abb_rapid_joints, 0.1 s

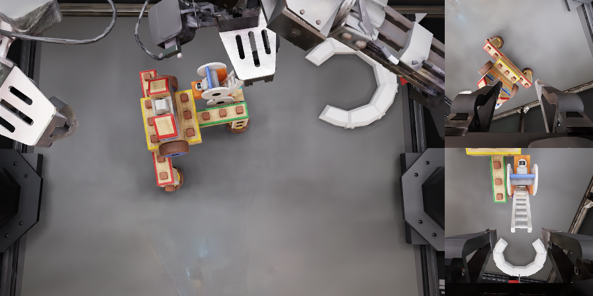R joints -24 33 -50 -1 108 -33, 210 -39 246, -1 -2 -100, 98 18 -1, 55. L joints 23 -20 10 0 89 -36, 107 213 300, 6 -18 -98, 54 83 -12, 50. Camera 3 0 712, 14 0 -99, 0 -100 0
T_ROB_R: MoveAbsJ [-24.4,32.9,-49.6,-1.4,108.4,-32.9], vmax, fine, tool0;
T_ROB_R: g_MoveTo 55.2;
T_ROB_L: MoveAbsJ [23.0,-20.0,9.9,-0.3,89.0,-36.2], vmax, fine, tool0;
T_ROB_L: g_MoveTo 49.9;

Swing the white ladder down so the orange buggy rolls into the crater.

T_ROB_R: MoveAbsJ [-24.8,31.5,-46.4,-1.4,105.7,-33.8], vmax, fine, tool0;
T_ROB_R: g_MoveTo 56.2;
T_ROB_L: MoveAbsJ [23.0,-19.3,10.0,-0.2,88.9,-35.9], vmax, fine, tool0;
T_ROB_L: g_MoveTo 51.0;
